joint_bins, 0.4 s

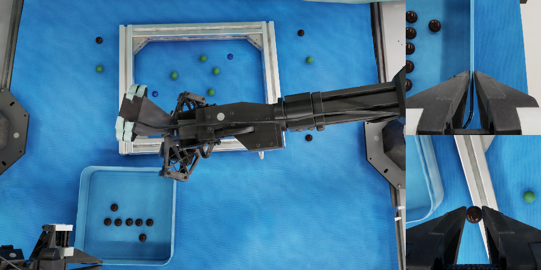R joints 5 24 -3 -6 51 19, -25 53 108, 5 32 -95, 98 -19 -1, 14. L joints -65 8 44 -104 -44 54, -258 193 62, 0 -73 -68, -100 0 0, 3. Camera -159 11 791, 21 -3 -98, 2 -100 3

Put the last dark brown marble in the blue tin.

146 156 86 118 139 148 0 128 128 128 128 128 128 0
